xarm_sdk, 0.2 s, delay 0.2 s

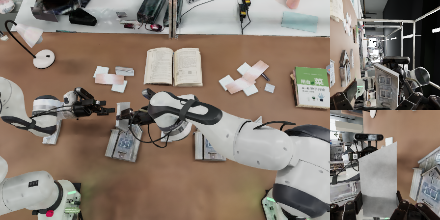R 311 208 241, -2 86 -50, 2 -50 -86, 62. L 386 280 213, 3 -98 21, -2 21 98, 87. Camera 1 4 1129, 38 2 -93, 3 -100 -1
right.set_servo_cartesian([311.2, 208.0, 241.0, -120.3, -0.2, 1.4])
right.set_gripper_position(607)
left.set_servo_cartesian([386.4, 279.8, 213.1, 77.7, -0.8, 1.9])
left.set_gripper_position(848)

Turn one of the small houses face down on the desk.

right.set_servo_cartesian([281.3, 188.8, 218.0, -138.0, -0.2, 1.7])
right.set_gripper_position(218)
left.set_servo_cartesian([418.8, 286.2, 188.4, 95.0, -2.6, 1.4])
left.set_gripper_position(849)
